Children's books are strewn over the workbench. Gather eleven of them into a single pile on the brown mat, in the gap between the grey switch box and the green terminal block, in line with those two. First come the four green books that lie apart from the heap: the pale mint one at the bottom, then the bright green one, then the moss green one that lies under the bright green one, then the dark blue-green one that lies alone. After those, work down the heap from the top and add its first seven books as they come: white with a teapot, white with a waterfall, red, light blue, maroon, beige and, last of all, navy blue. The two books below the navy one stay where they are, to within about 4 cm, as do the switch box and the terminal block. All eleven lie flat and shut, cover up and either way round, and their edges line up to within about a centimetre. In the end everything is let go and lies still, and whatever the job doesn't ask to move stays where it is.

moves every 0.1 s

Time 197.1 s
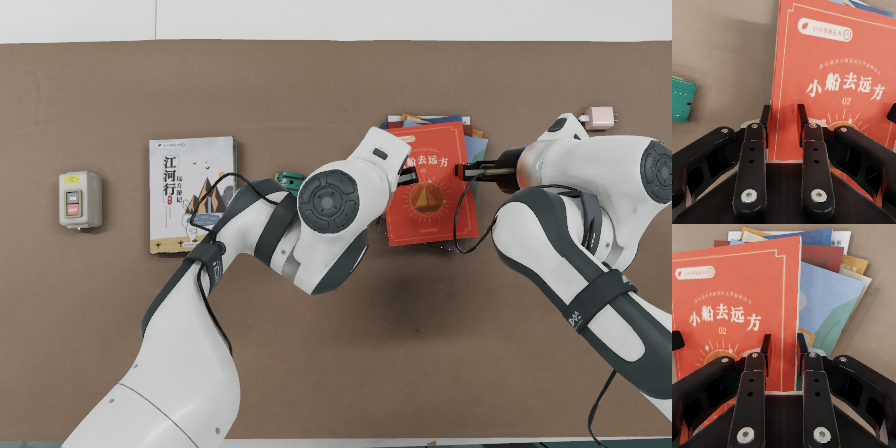C584 R559696298465591524594533513026e601586180 L523696293530592526592465519026e436602185

R424489481498498506500 L498483489502503491500
R420490481498498506500 L494483488502503491500
R429491482498498505500 L503483488502502491500
R424492483498498505500 L498483488503502491500
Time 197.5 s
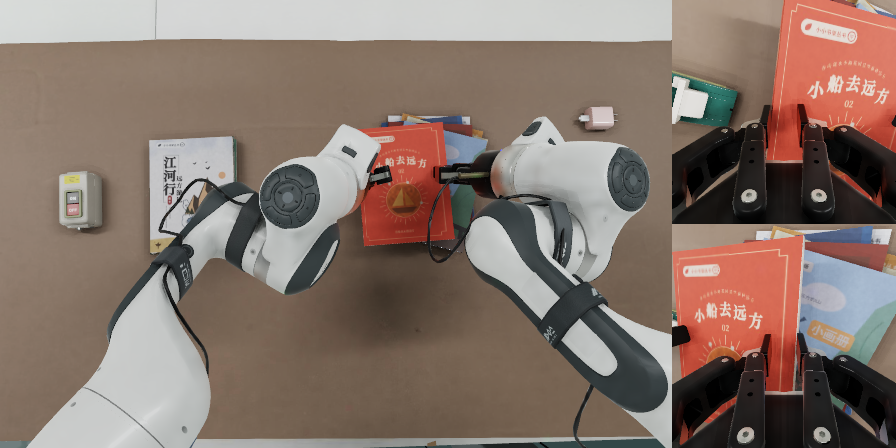C584 R549695297464590525593533513026e598586179 L512696293530592525592465519026e431599184

R429494485498498505500 L503482488503502491500
R423495486498498505500 L497482488503503491500
R417496487498498505500 L491482488503503492500
R426496488498498505500 L500482489503503492500
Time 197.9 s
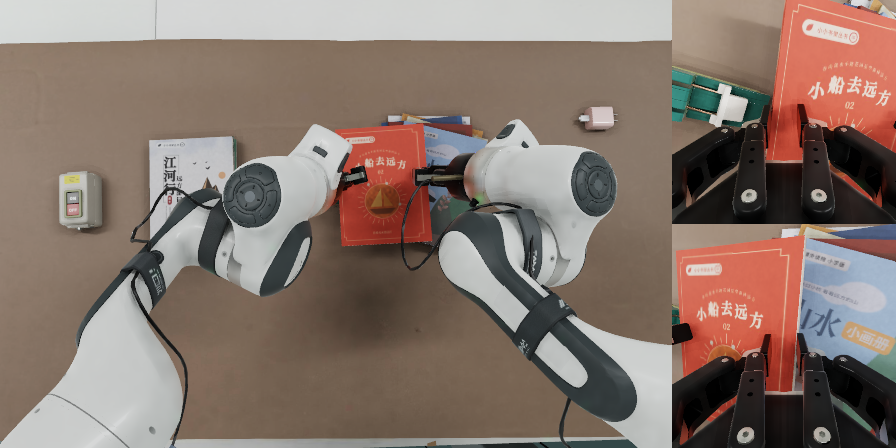C584 R538694296465590525594533512026e595587180 L502696293531592524592465518026e427595183

R426496488499498505500 L500482488503502492500
R425496488499499505500 L499482488503502492500
R419496488500499505500 L493482488503503492500
R428496488499499505500 L502482488503502492500
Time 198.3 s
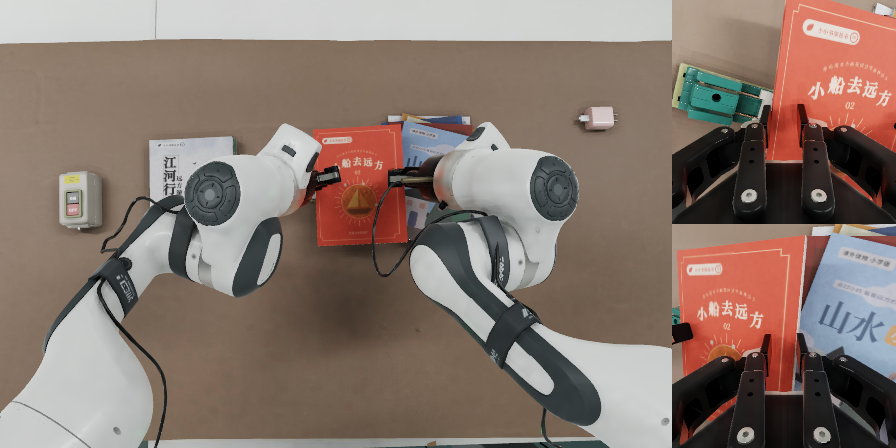C584 R529694296465590526594533512026e593588181 L493697293531592524592465517026e423593181

R426496489499499505500 L500482488502502492500
R424495489500499505500 L498482488502502492500
R419495490500499505500 L493482489503503492500
R428495490500499505500 L502482489503502493500
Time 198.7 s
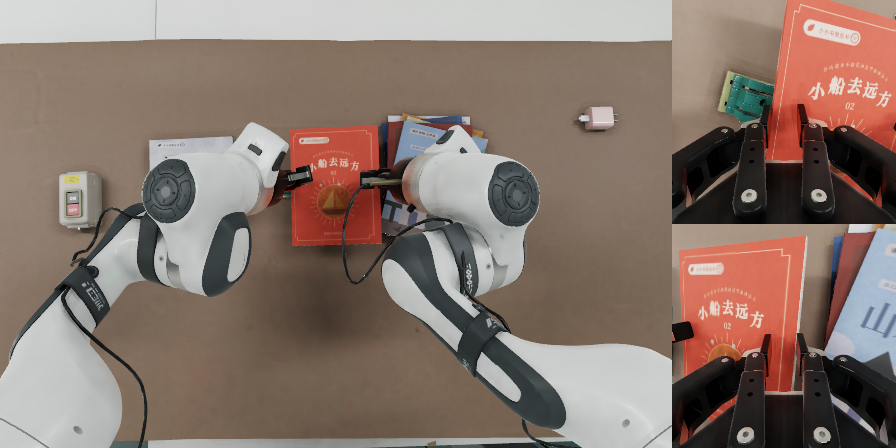C584 R516694295464589527593534511026e588590183 L480697293532592523592464516026e418590179

R427496490500499505500 L501482488503502493500
R425495491500499504500 L500482488502502493500
R420495491501499504500 L494482488502503493500
R429495491500499505500 L503482488502503493500
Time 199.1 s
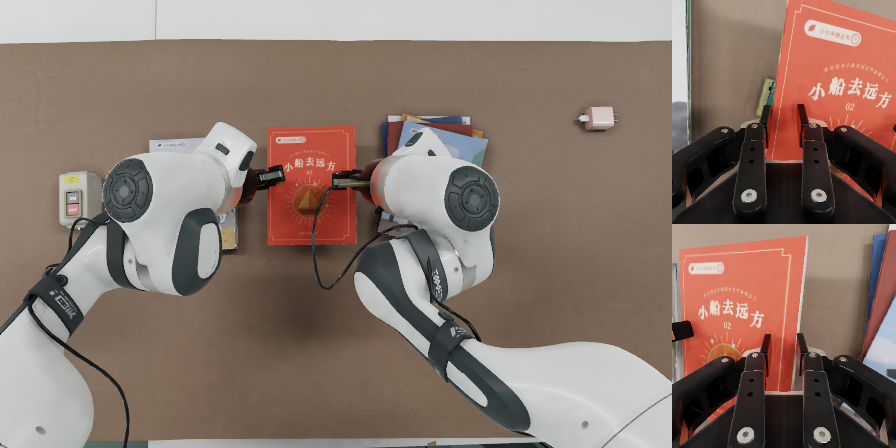C584 R505694295465589529594533510026e584593185 L469697294532592524592464515026e414588177

R427495490500499505500 L502483487501503493500
R426495491501499505500 L501483486501503493500
R421494491501499505500 L495483485500503493500
R430495490501499505500 L505483484500503494500
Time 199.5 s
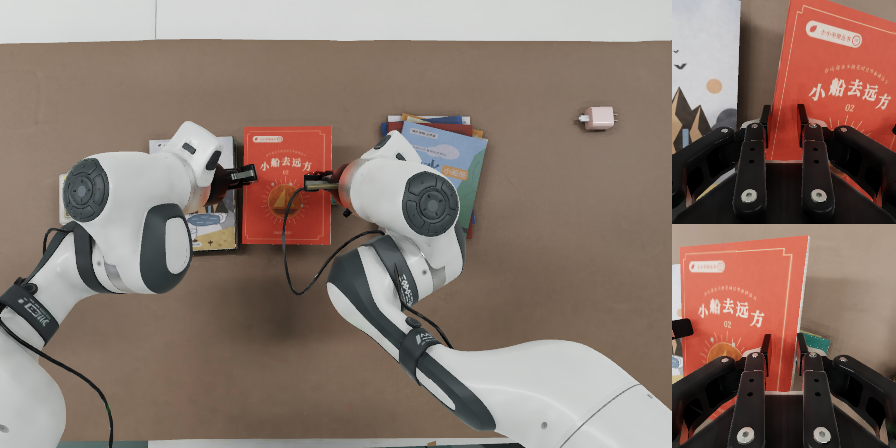C584 R494694295465589530594534510026e579596186 L458697294532592524592464514026e411587176

R428495490500499505500 L503483484500503494500
R427494491500499505500 L502483484500503493500
R421493491501500505500 L496484485500504493500
R417493490500500505500 L492484484500504493500
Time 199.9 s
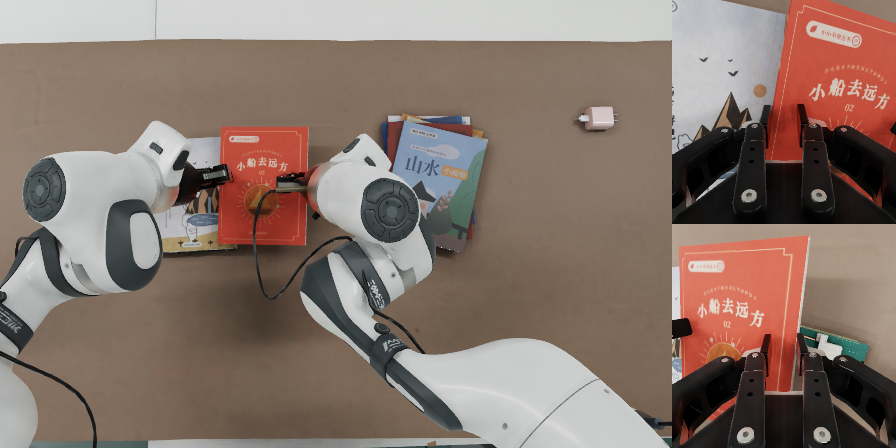C584 R483695295465588531594534510026e573600187 L446697294533592524592464513026e408586174

R430493490500499505500 L504485484499504494500
R430493490500499505500 L504485484499503493500
R429492491500499505500 L503485485499503493500
R428492491500499505500 L502485485500504493500
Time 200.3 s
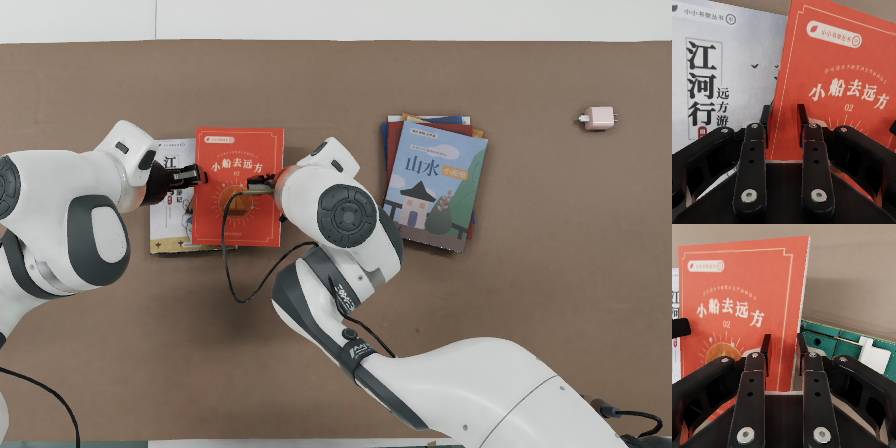C584 R471695294465588532594534509026e567605188 L435697294533592523592464513026e405585173

R422492490500500506500 L496486485499504493500
R420493490501500506500 L494487485499504493500
R428493491501499506500 L502488485499504493500
R433494492501499505500 L506489486500503493500
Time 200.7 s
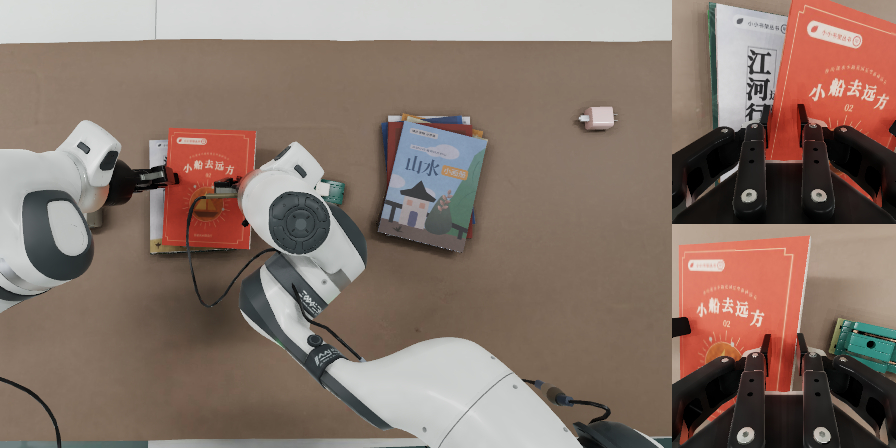C584 R458695293465588533593534509026e560612189 L422697293532592522593464512026e402585173

R439495493501499505500 L513490487500503492500
R444495493500500505500 L517491487500503492500
R450494492500499506500 L524490487499504492500
R453494492500499506500 L527492487499504492500
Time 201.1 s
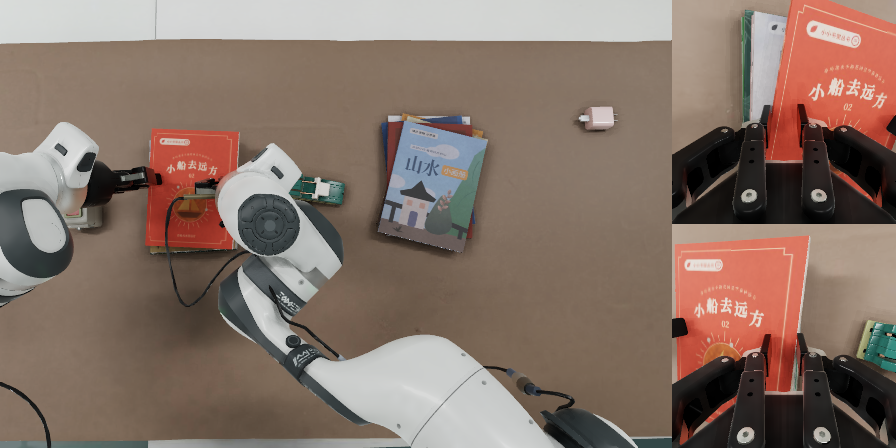C584 R451697293465588533594534509026e556619190 L415697293533592522593464511026e401585173

R457494491501499506500 L530492487499504492500
R458493491501499506500 L532493488499503492500
R459492490500499506500 L532494489499503492500
R461491489500499506500 L534494489499503492500
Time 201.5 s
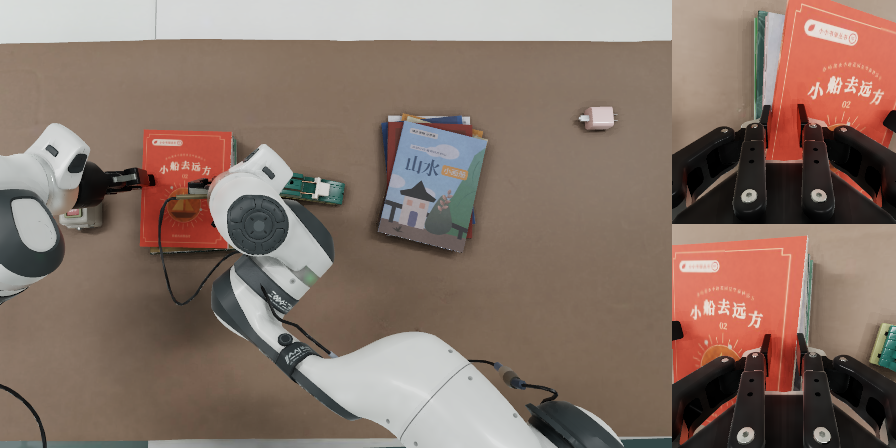C584 R448699294465588534594534509026e554623191 L412698293533592522593464511026e400585173

R463492489500499506500 L536496489499503492500
R464493489500499506500 L537499489499503492500
R466493488500499506500 L539500489499503492500
R467492488500499506500 L540500490499503492500
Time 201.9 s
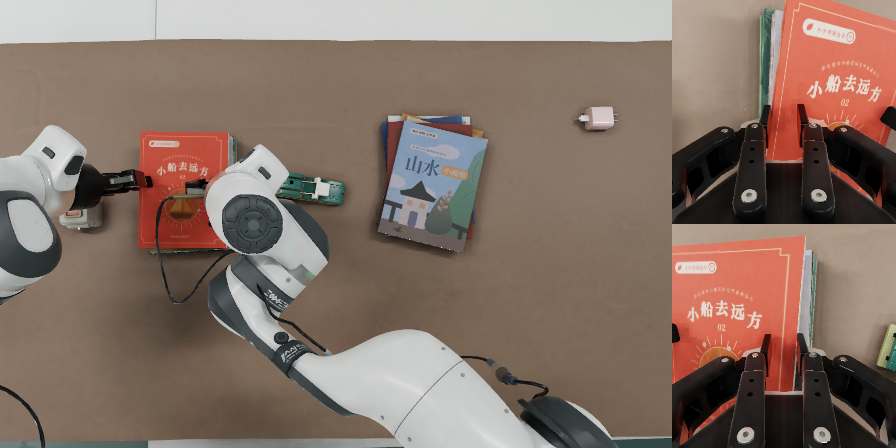C584 R446701294466588533594534508026e553625191 L410698292533592522593464511026e400585173

R468490488500499506500 L540499491499503492500
R468488488500499506500 L540498492499503492500
R468486487500499507500 L540497493500503492500
R468485487500499507500 L540497493500503492500
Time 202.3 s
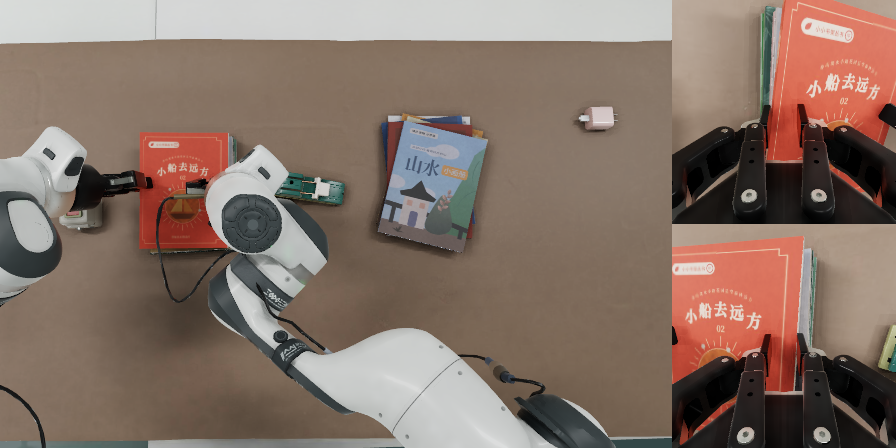C584 R446702294466588533594533508026e552626192 L410699292533592522593464511026e400585173

R468485487500499507500 L541496493500503493500
R468485487500499507500 L541496493499503493500
R468485487501499507500 L541496493499503493500
R468485487501499507500 L541496493499503493500
R468485487501499507500 L541496493499503493500
R468485487500499507500 L541496493499503493500
R468485487500499507500 L541497492499503493500
R469485487500499507500 L541497491499503493500
R469485488500499507500 L541499489499503493500
R469485489500499507500 L542501488499503493500
R469487489500499507500 L542504487499503493500
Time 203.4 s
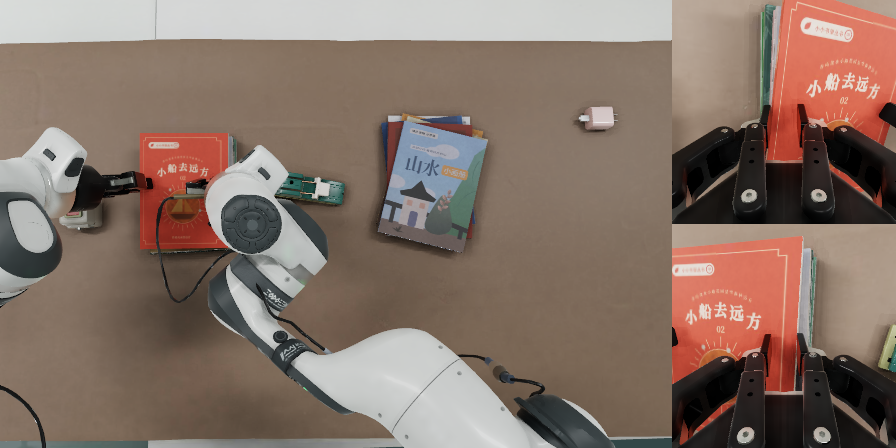C584 R446702294466588534594533508026e552626192 L410699291533592522593464511026e400585173

R469489489500499507500 L542506487500503493500
R469491489501499507500 L542507489500503493500
R469493489501499507500 L542507491500502493500
R469491489501499507500 L541505494501502493500
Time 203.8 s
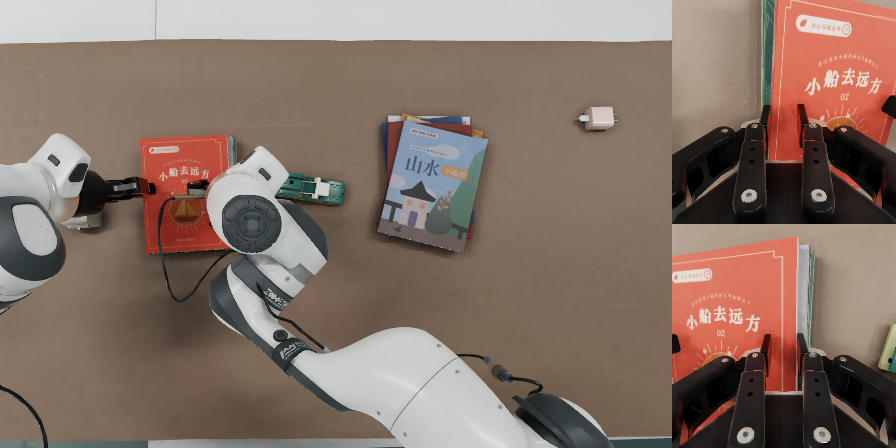C584 R447704294467588533594533508026e552627192 L411702289534592520592463511026e400585173

R468491490501499507500 L541505495501502494500
R468491490501499508500 L540504496501502494500
R468491490501499508500 L540503496501502494500
R468491490501499508500 L540503496501502494500
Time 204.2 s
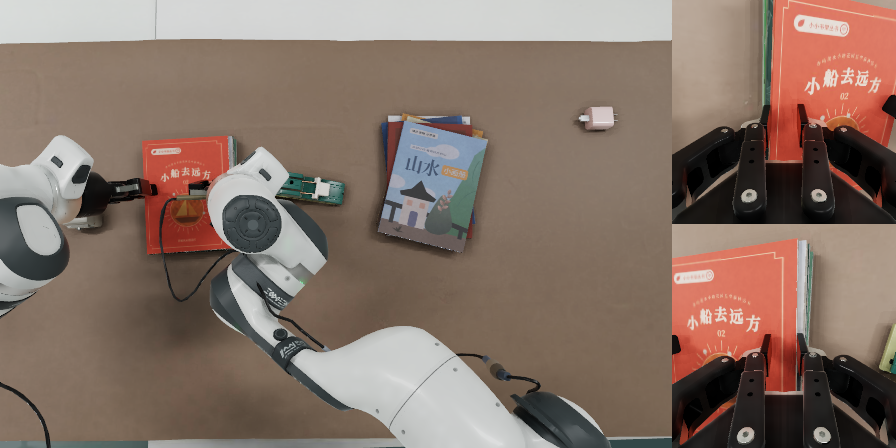C584 R447705294467588533594533508026e552628192 L411703289534592520592463511026e400585174

R468489490501499508500 L540502496501502494500
R468488490501499508500 L540501496501502494500
R468488490501499508500 L540500496501502494500
R468488490501499508500 L540500496501502494500
R468488490501499508500 L540500496501502494500
R468488490501499508500 L540500496501502494500
R468488490501499508500 L540500496501502494500
R468488489501499508500 L540500496501502494500
R479491493501500503500 L528501497501501499500
R489494497501502499500 L516502498501499504500
R500496501500504494500 L504503498500498509500
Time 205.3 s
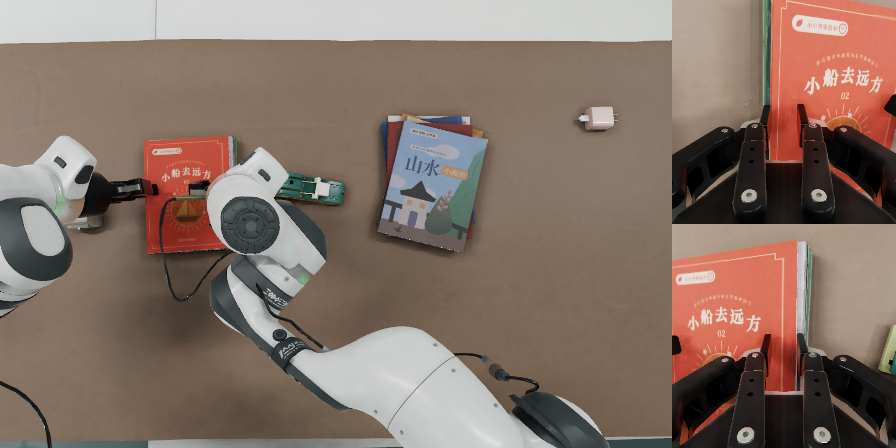C584 R447705294468589534595531507026e551628192 L411704289532593520593466510026e400585174

R510497503499505491500 L491502498500496512500
R511492504499504493500 L492496498500496509500
R510487505499503495500 L493491497501497505500
R517481504499502498500 L502483497502499500500
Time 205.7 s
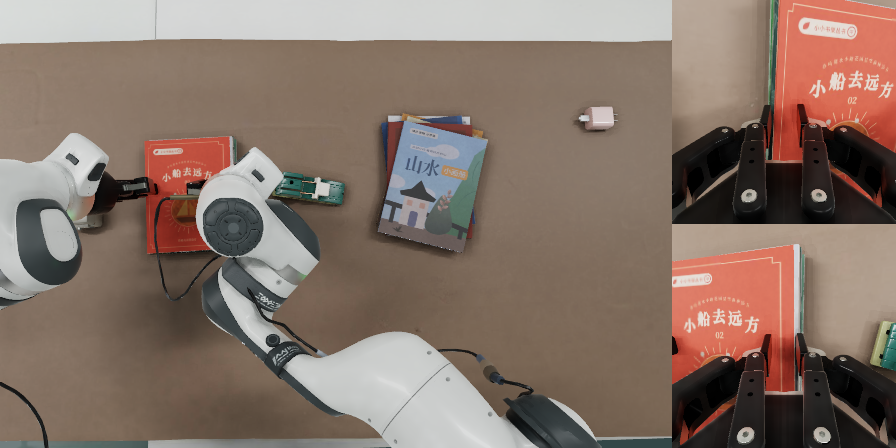C584 R448704295474590535596526505026e550629191 L410704290524595520596473512026e401585174

R523476503 L511476497502500497500
R537475500498502500500 L525473497502501493500
R549474496498503501500 L537472496502503490500
R544480494497502501500 L533479495501503491500
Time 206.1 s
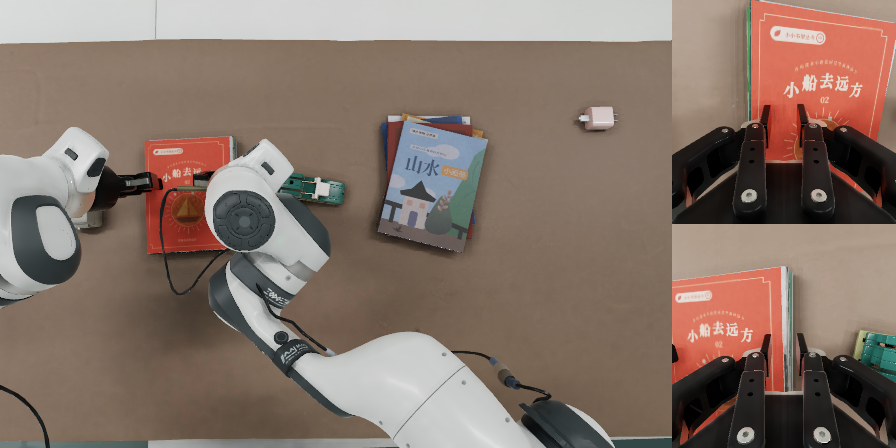C584 R453698298474589536596527503026e553624190 L416699291528594521594469510026e402584172

R550486489497502501500 L536485496502504492500
R553491486496501501500 L539490497501504492500
R551494485497501502500 L540492497501504492500
R555495485496501502500 L545494498501505494500
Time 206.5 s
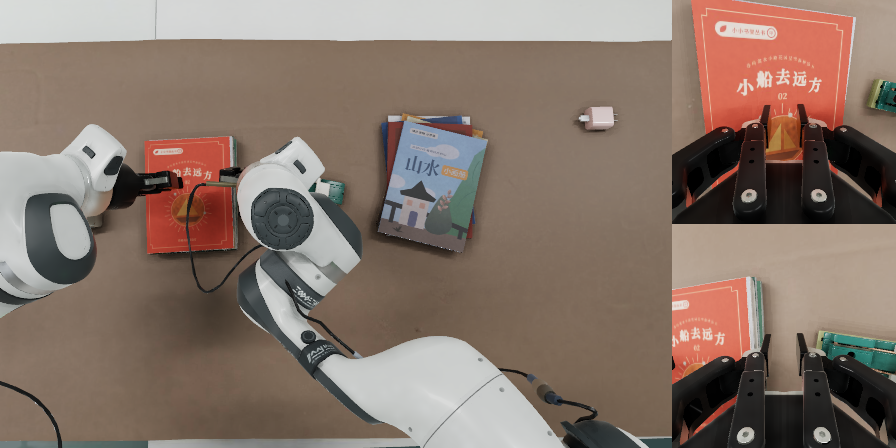C584 R465697298475589537596528499026e559613189 L427696291534592521593464507026e403584172

R557495484496501502500 L547496500501505495500
R558494483496501501500 L548498502501505496500
R559494482496501501500 L550499504501503496500
R559494482496501502500 L551501506500502497500
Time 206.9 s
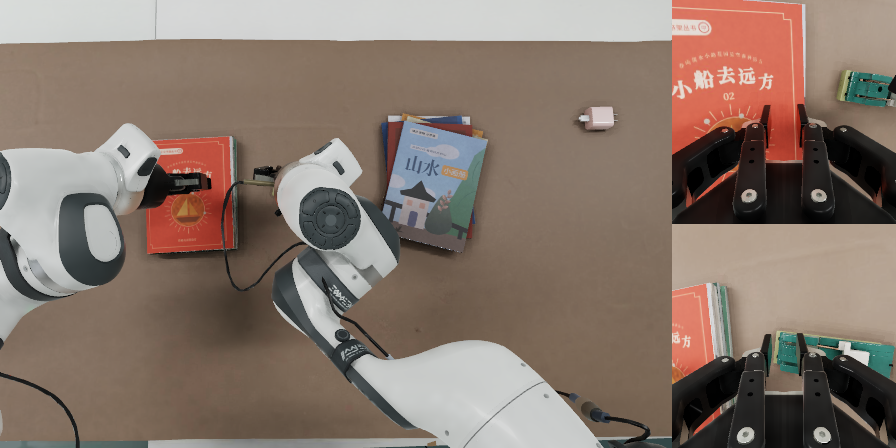C584 R479697298476590537596528495026e565605187 L441695291537591519592462500026e406585173

R559494482496501502500 L551501507500501497500
R560494482496501502500 L551502509501501498500
R559494482496502502500 L549503509501501499500
R558493482497502502500 L548503510501501500500
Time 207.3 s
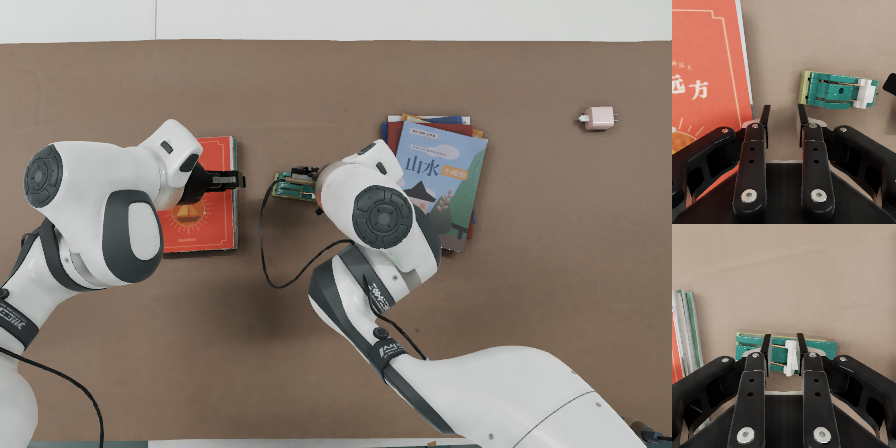C584 R495697297477590536596528491026e572598184 L456695292540590517592460497026e409587176

R557493482497502502500 L547503510501501500500
R556494482497501502500 L548503510501502500500
R556494482497501502500 L548503510
R556494482497501502500 L548503510501502500500
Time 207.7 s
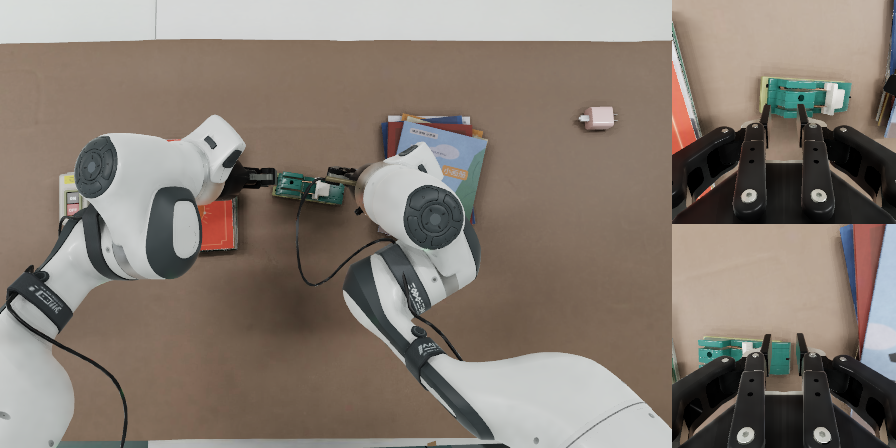C584 R510697297478591536595528488026e578593182 L471695293540590515591460494026e413589179

R556494482498502502500 L548503511
R555493482498502502500 L549503511501502500500
R554493482498502502500 L549503511
R554493482498502502500 L550503510501502500500
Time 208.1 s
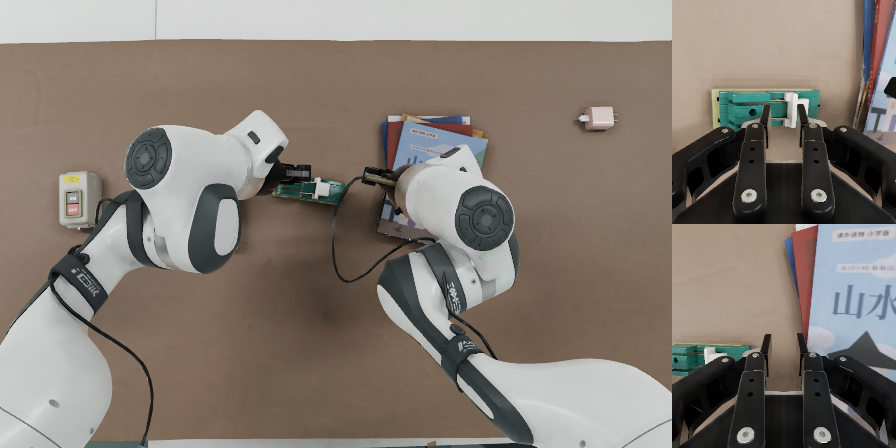C584 R525697296479591535595528483026e584589179 L486695295541590515591460491026e417593184

R554493482498502502500 L550503510500502500500
R539494483498500502500 L535503508
R539494483498500502500 L535503508500501500500
R540494484498501502500 L536503507500502501500
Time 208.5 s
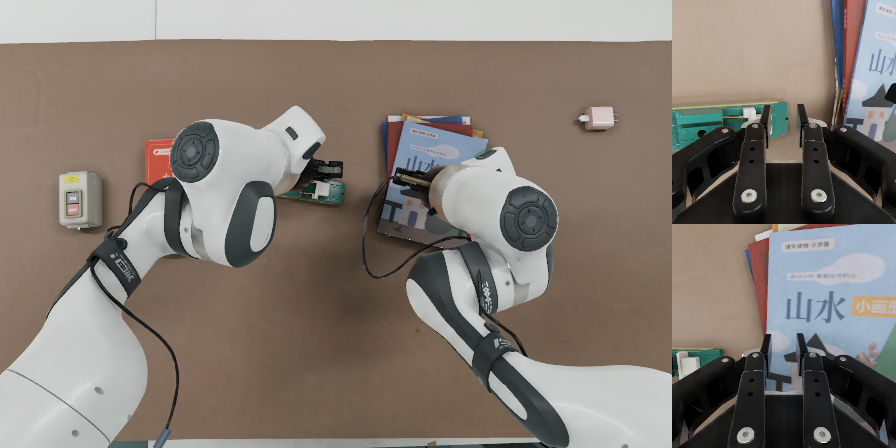C584 R537697295480592535594528481026e589587177 L498695297541590515591460488026e422597187

R545494484498502502500 L542502506
R551495485498502501500 L549503506499502503500
R553496484498503500500 L551505506499502505500
R548496484498502499500 L546506507499502506500
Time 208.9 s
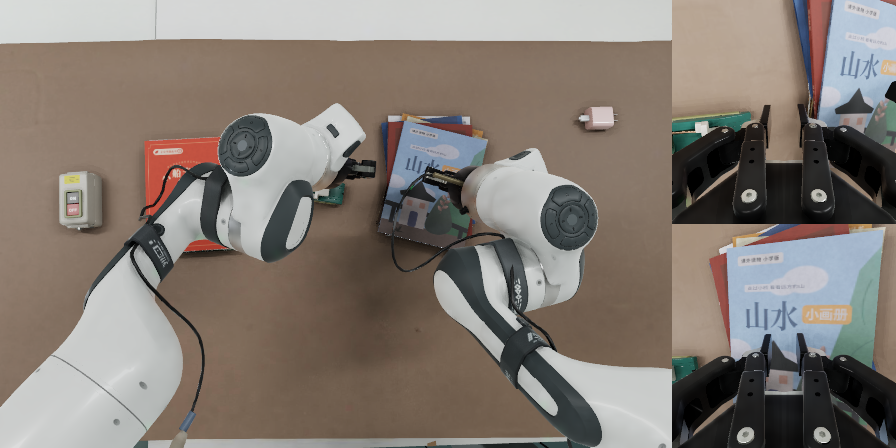C584 R550698295483592534593527476026e592585175 L511695297539591513592463485026e428603191

R544499483498502499500 L542508509500501507500
R538500484497502498500 L536510510501500507500
R534501484497501498500 L531510509501500507500
R526500485 L522508508501500506500
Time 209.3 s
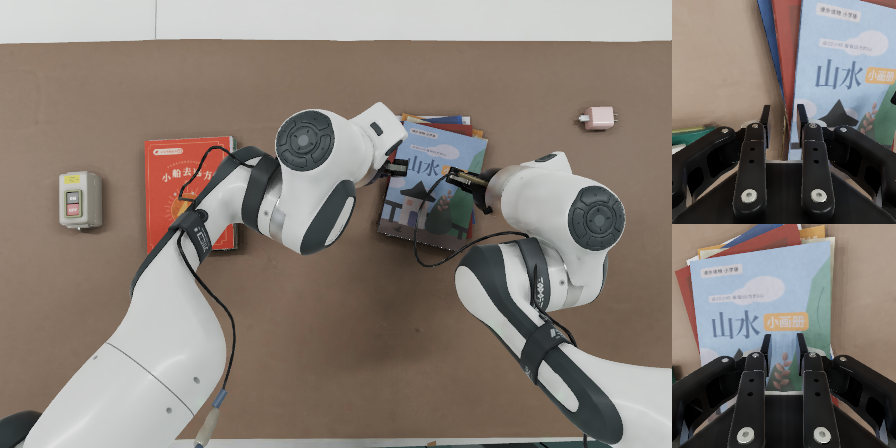C584 R560700295486593534593525472026e594584175 L522698299533593513594469484026e435610193

R522500485498500498500 L518508506500499506500
R520501485497500497500 L515507506500499506500
R519501486497500497500 L513507505501499506500
R518501486497501498500 L513506504501499506500
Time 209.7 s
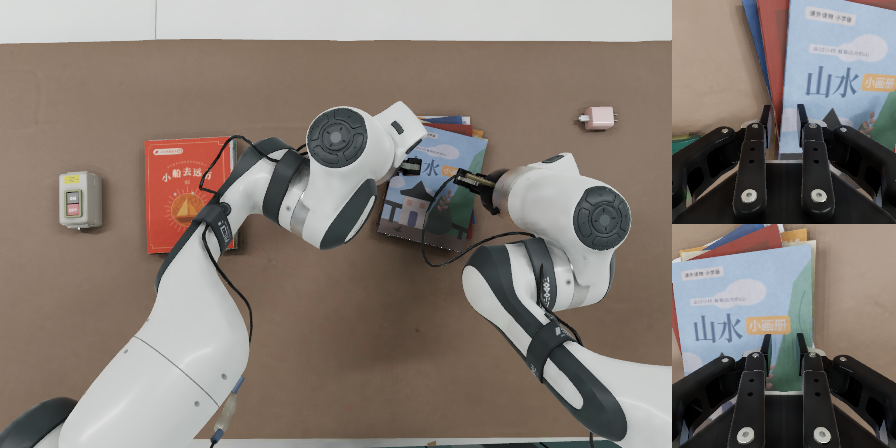C584 R564701294488594533594522472026e595584175 L526699300529595513595473484026e439615195

R515500487497501498500 L510506503501499505500
R512502487497501498500 L508507502501499505500
R510504487497502498500 L506508502501499506500
R509505487496502498500 L504508502501499506500
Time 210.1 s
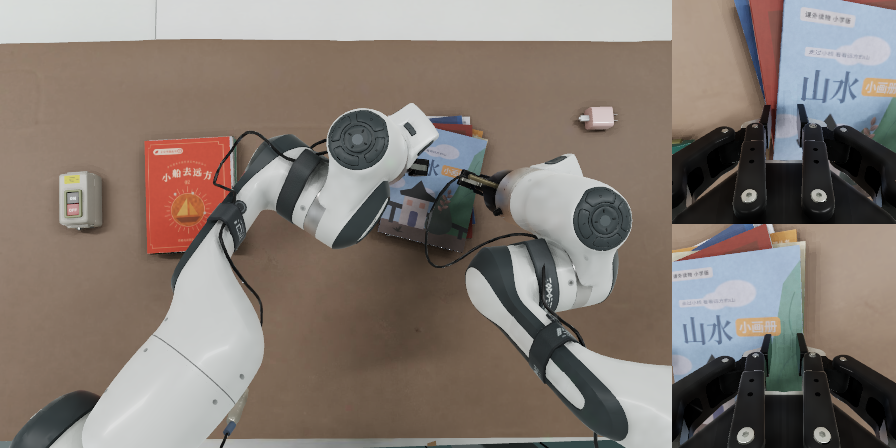C584 R566702294490594533594520472026e595584175 L528701300525596514596477484026e442619195

R507505488496502498500 L503507501501498506500
R506505489497501498500 L503506501501498505500
R505504491497501498500 L502504501501499504500
R505504491497501499500 L502502501500499503500
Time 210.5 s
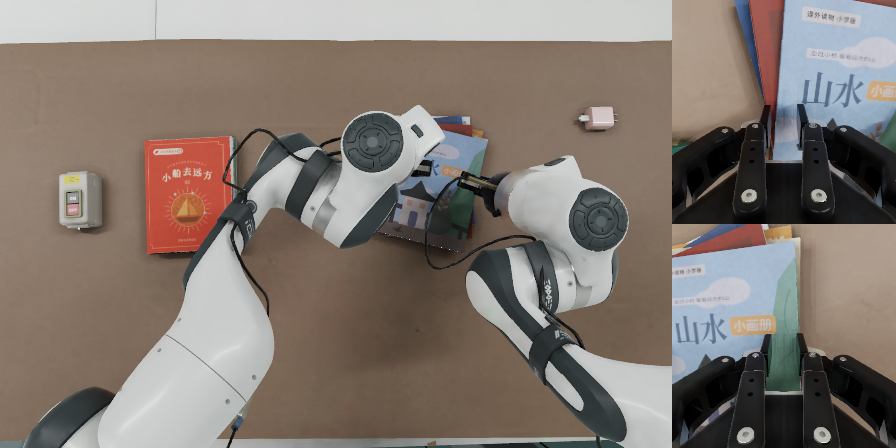C584 R567703293492594532594518471026e595584175 L529703300521597515597481485026e444621196

R504503491497501499500
R505502492
R504502492
R504502492
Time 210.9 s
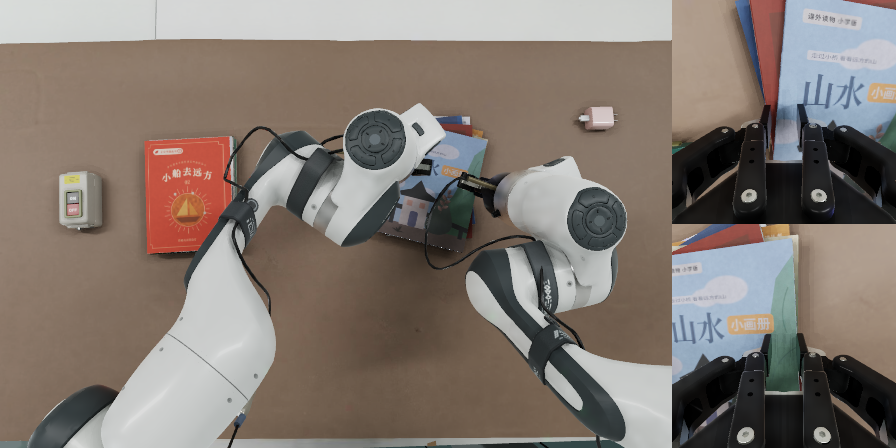C584 R567704293492595531594517470026e595584175 L529703301520597514597482485026e445622196

R503501493 L501501499
R502500495
R501499496
R501498497
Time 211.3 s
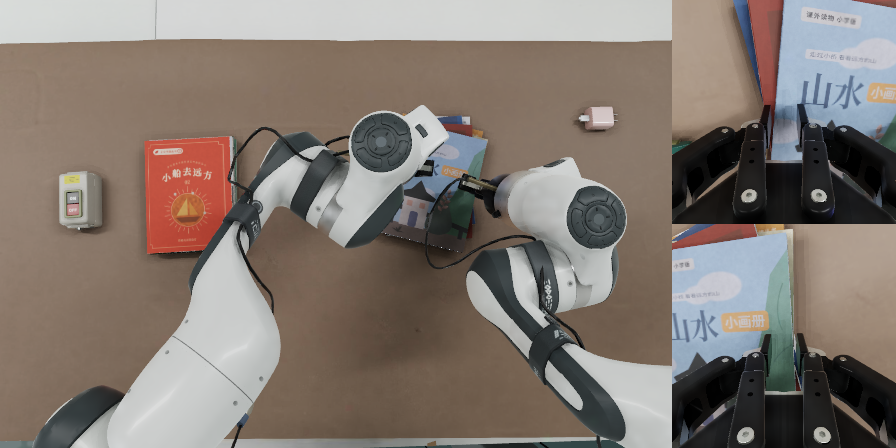C584 R568704292493595530594516469026e595584175 L529703300519597515597483485026e445623195

R501498497
R500497497
R500497498
R500497498
R500497498
R500498498
hold
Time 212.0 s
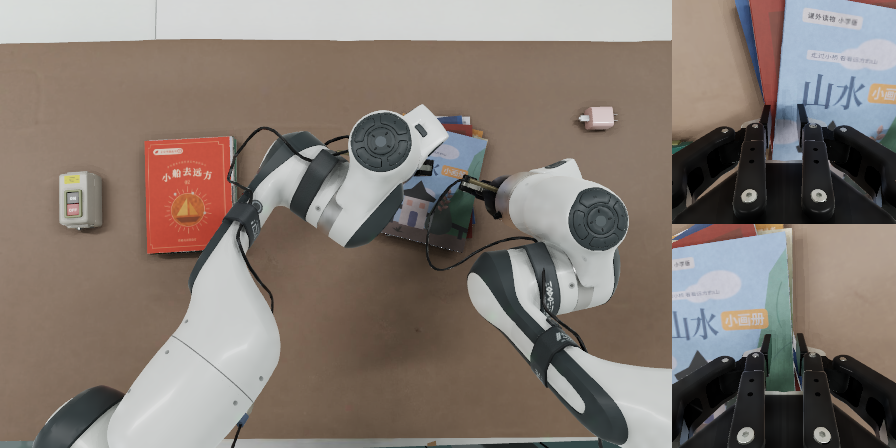C584 R568704291493595530594517469026e595584174 L529703301519597515598483485026e445623196

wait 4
R500502501 L500501499
R500504500 L500503498
R500505500 L500505498
R500506500 L500506498
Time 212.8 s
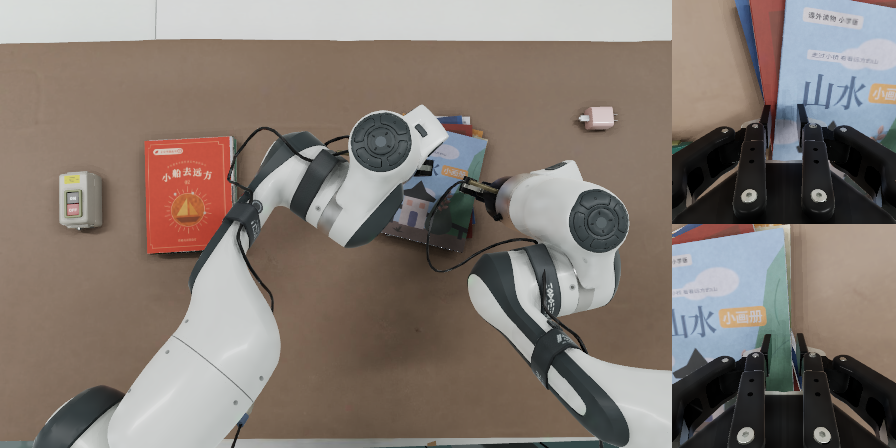C584 R568704290493595529594516469026e595584174 L529704301519597515598483485026e445623196

R500507501 L500507498
R500507502 L500507498
R499508503 L501507498
R499508504 L501507499
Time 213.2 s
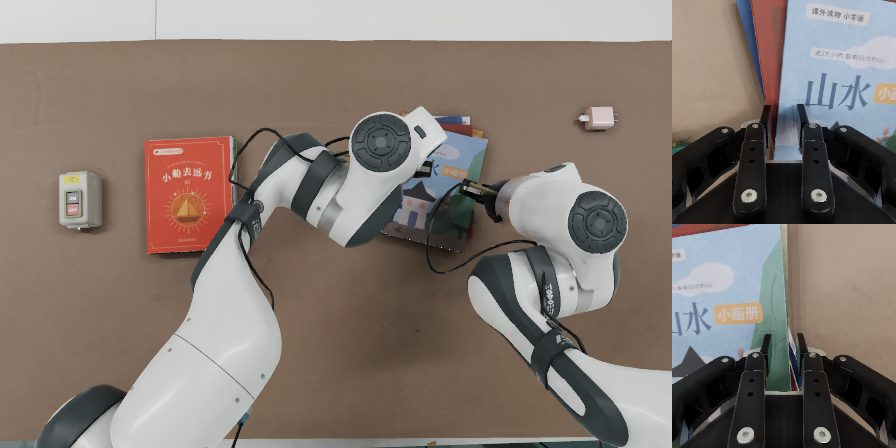C584 R569705289493596528594516469026e595584174 L529705300518597514598484486026e446624196

R499509505 L501507499
R499510506 L501507499
R498510507 L501507500
R498511508 L502509500
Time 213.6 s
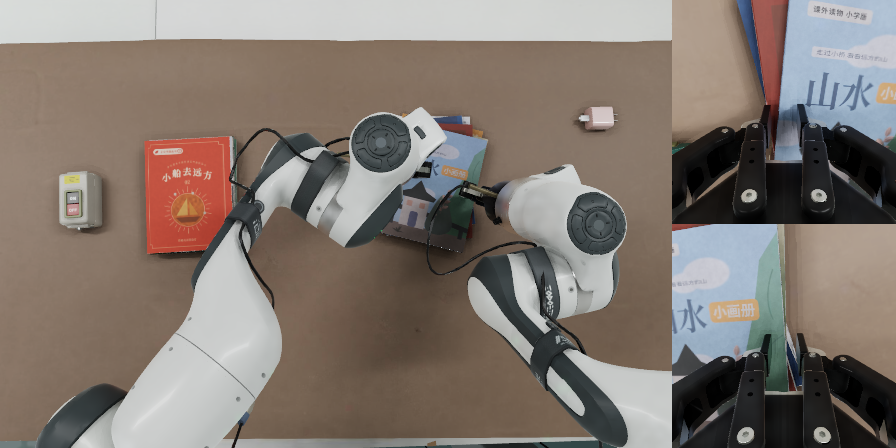C584 R569706288493596528594515469026e595584174 L529706300518597514598484486026e446624196

R496511509 L504509499
R493511510 L506509499
R491512511503500501500 L508510498
R489512511503500502500 L510510497501501498500
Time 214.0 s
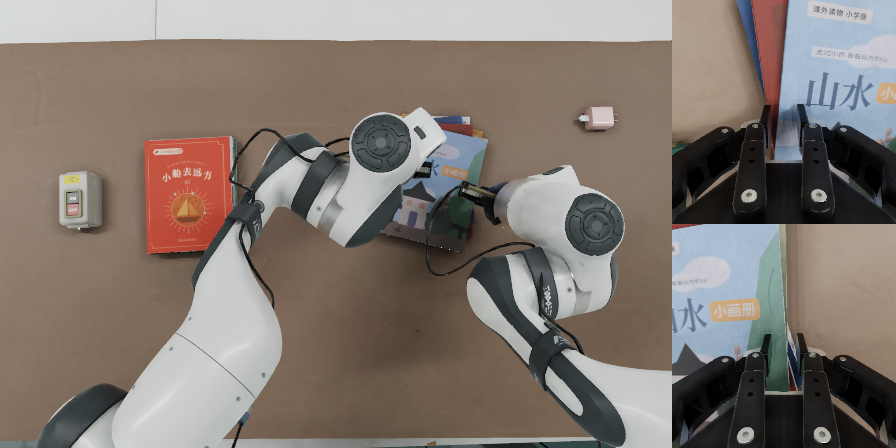C584 R568706289493596528594516469026e595584174 L529706300518597514598484486026e446624196

R489513511503500502500 L512511497
R488514511 L514511496
R487513511 L515511496
R486513511 L516511496501501497500
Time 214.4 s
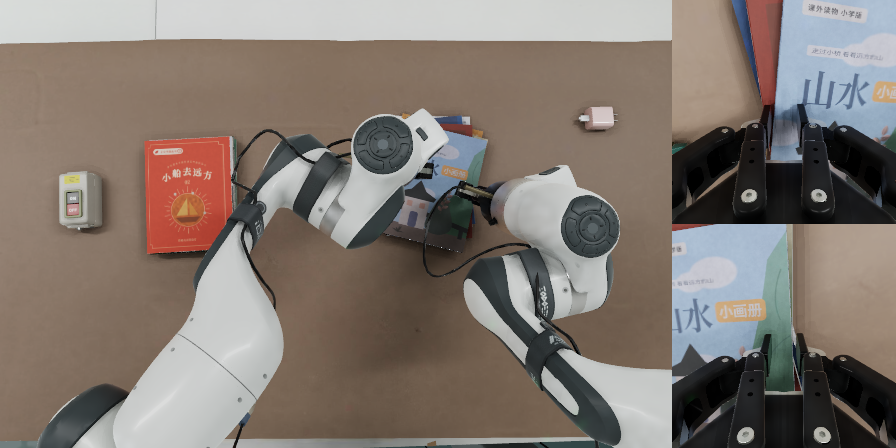C584 R567706289493595529594516470026e595584174 L530706300519597514598484485026e446624196

R485513511 L517511496501500497500
R485513511 L517511496501500497500
R485513512501500503500 L518511496500500497500
R484513513501500503500 L520511496500500497500
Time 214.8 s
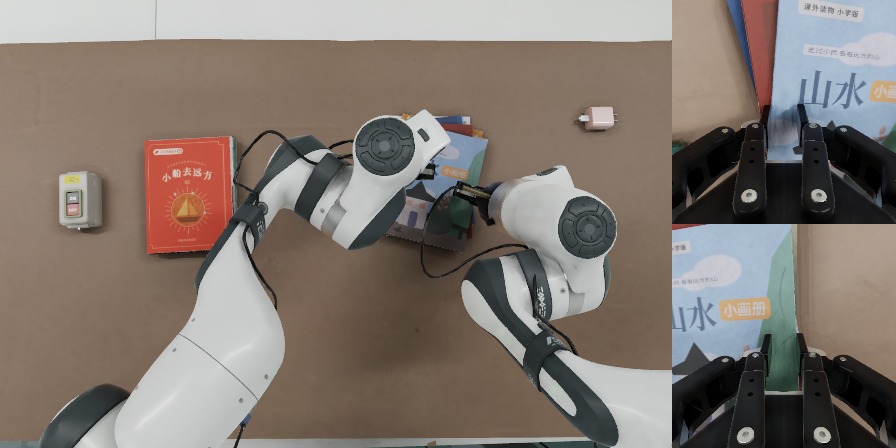C584 R566706289493595530594517470026e594584174 L531706299519597514597483485026e446624196

R484513513501500503500 L520511496500500497500
R484513513501500503500 L519511496500500497500
R484513513501500503500 L519511496501500497500
R484513513501500503500 L519511496501500497500
R484513513501500503500 L519511496501500497500
R484513513501500503500 L519511496501500497500
R484513513501500503500 L519511496501500497500
R484513513501500503500 L519511496501500497500
R481509513502500504500 L523508493500501495500
R478506513503499505500 L526505491500501493500
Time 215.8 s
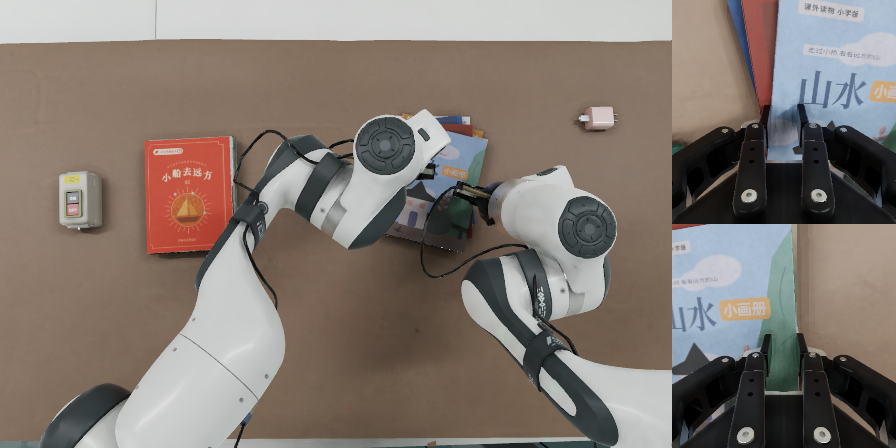C584 R566706289493595530594517470026e594584174 L531706300519597514597483485026e446624196

R475499513504498507500 L529499489500502490500
R472492513505497509500 L532492487499502487500
R469483512506496511500 L535484484498503483500
R466474511507495512500 L537476480497504480500
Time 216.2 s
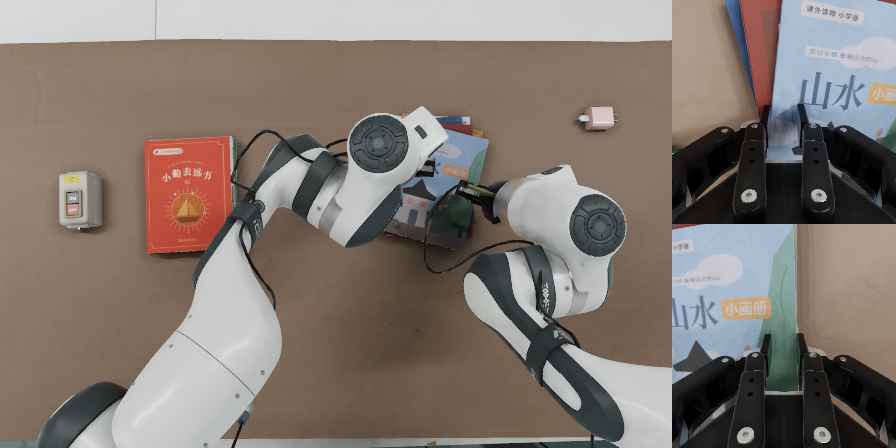C584 R566706290488595529593521470026e595584174 L531705301523596514597479486026e445624196

R465467510507495512500 L536470478497505480500
R465462508507495512500 L535464476497505480500
R465462506507495512500 L535463473497505482500
R466465505506495511500 L535465472497505483500
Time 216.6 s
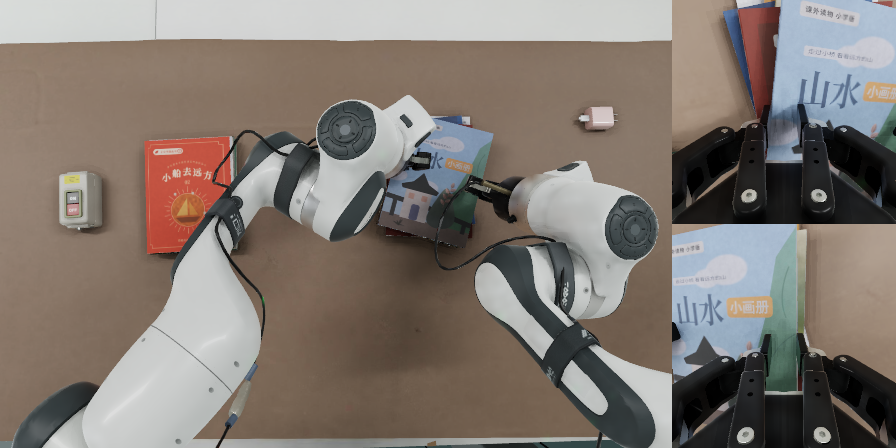C584 R566699291481593533592528473026e598582171 L531700302533594513594469485026e441620197

R466472504505495510500 L536470471498505485500
R466477503504496509500 L536476472498505486500
R466484504503496507500 L536481473498505488500
R466488504503497506500 L536485474498504489500
